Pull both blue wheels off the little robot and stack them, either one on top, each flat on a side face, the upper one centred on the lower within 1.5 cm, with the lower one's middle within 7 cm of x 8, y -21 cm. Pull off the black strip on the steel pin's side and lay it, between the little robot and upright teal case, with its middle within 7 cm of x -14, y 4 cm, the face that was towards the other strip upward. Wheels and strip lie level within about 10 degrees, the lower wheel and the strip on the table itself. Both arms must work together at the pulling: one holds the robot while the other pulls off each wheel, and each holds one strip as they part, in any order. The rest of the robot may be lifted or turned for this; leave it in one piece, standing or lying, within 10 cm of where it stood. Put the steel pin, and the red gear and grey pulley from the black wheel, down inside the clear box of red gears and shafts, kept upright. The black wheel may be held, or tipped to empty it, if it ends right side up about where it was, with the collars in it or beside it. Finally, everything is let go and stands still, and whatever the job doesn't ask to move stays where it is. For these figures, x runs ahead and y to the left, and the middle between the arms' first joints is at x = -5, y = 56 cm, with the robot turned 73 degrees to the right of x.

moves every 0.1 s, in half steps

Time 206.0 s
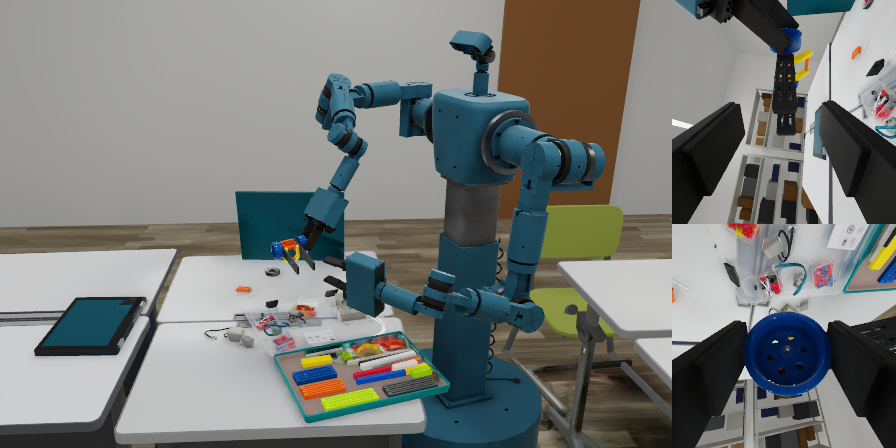C520 R476660656452581467538486409048e499566746 L492661622423494563503599513049e614685607

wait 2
L476500519e481498512
L431500556e444494531
L424494564e438490535
L462492535e468494518
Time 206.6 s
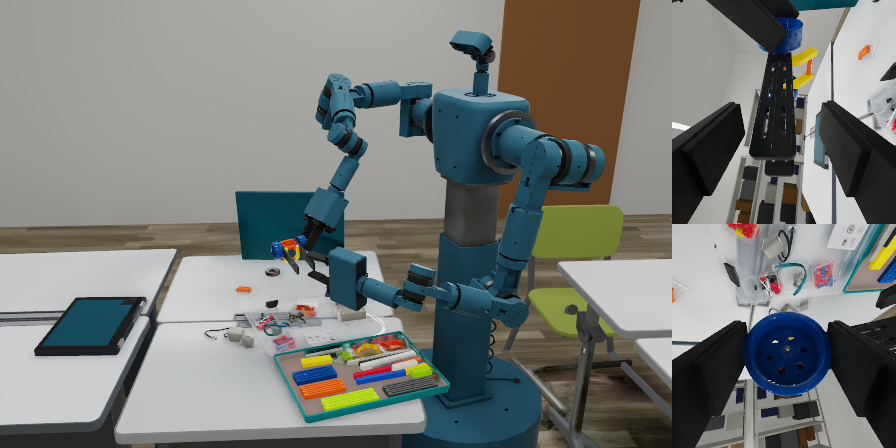C520 R476660656452581467538486409048e499566746 L481661632423494563503599513049e607684611

L493496508
hold
hold
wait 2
L500500500500500500460
